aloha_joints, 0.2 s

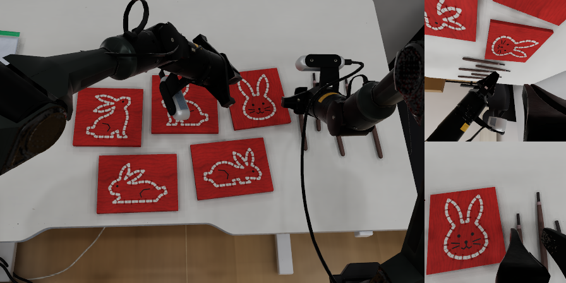R joints 1 132 -47 0 -30 0, 416 -297 64, 59 1 -80, 1 -100 0, 36. L joints -40 141 -103 -49 26 -107, 410 -127 146, 21 -65 -73, 94 33 -1, 0. Camera 0 -5 851, 37 -10 -92, -4 -100 9
[-0.692, 2.460, -1.789, -0.861, 0.455, -1.870, 0.00, 0.019, 2.298, -0.816, 0.001, -0.520, 0.000, 0.36]

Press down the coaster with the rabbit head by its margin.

[-0.734, 2.598, -1.881, -0.865, 0.454, -1.892, 0.00, 0.019, 2.298, -0.816, 0.001, -0.520, 0.000, 0.35]
